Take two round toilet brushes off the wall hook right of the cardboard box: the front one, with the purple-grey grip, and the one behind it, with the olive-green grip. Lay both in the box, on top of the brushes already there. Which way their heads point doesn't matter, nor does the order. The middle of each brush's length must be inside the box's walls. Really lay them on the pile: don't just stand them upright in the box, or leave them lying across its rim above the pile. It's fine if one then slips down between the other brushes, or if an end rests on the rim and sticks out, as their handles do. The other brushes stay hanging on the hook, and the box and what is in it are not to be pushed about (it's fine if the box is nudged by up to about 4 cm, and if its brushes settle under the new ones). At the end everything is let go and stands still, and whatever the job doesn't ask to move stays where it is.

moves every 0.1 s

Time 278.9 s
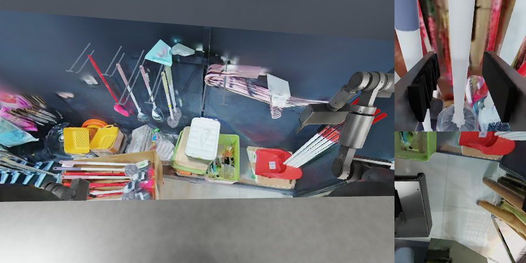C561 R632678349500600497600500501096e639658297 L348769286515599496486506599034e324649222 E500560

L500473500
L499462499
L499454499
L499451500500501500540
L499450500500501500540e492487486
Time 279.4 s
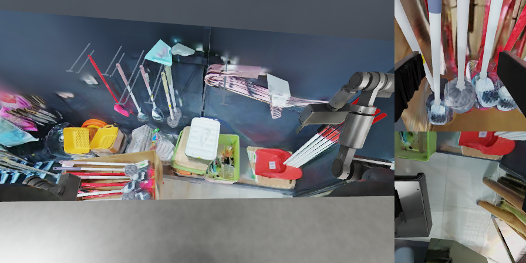C561 R632678349500600497600500501096e639658297 L348748286515599496487506599058e317642217 E500560

L499458500500500500538e497491488
L500467500500499500522
L499479500500500500505
L499488500
L500494500
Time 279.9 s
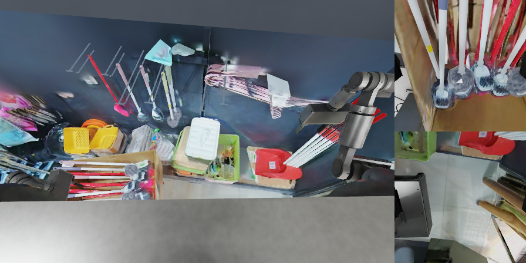C561 R632678349500600497600500501096e639658297 L348732286515599496487506599096e315638214 E500560

hold
hold
hold
hold
hold
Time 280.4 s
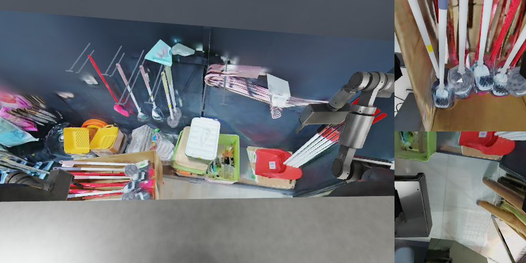C561 R632678349500600497600500501096e639658297 L348732286515599496487506599096e314638214 E500560

hold
hold
hold
hold
hold
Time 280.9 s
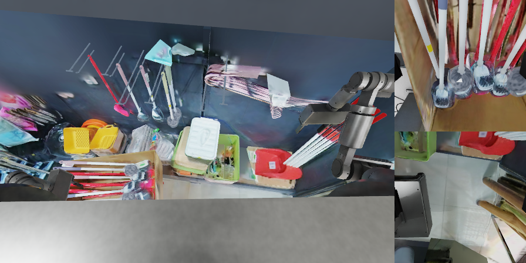C561 R632678349500600497600500501096e639658297 L348732286515599496487506599096e314638214 E500560

hold
hold
hold
hold
hold
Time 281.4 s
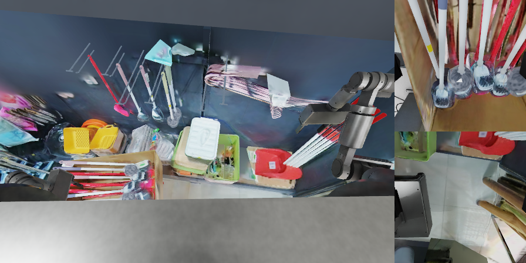C561 R632678349500600497600500501096e639658297 L348732286515599496487506599096e314638214 E500560

done
